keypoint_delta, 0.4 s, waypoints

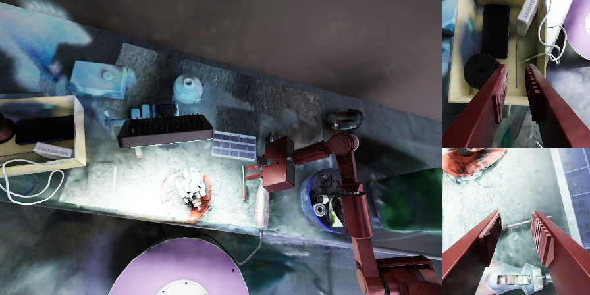R 260 677 176, -49 87 -7, 23 20 95, 29. L -473 498 168, 45 88 13, 27 0 -96, 17. Base. Head -20 72. Camera 744, 21 91 35, 97 -22 0

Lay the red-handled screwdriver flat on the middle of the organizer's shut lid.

R469509478519511500561522486 L500500500499500504501500496 B500500500 E501500
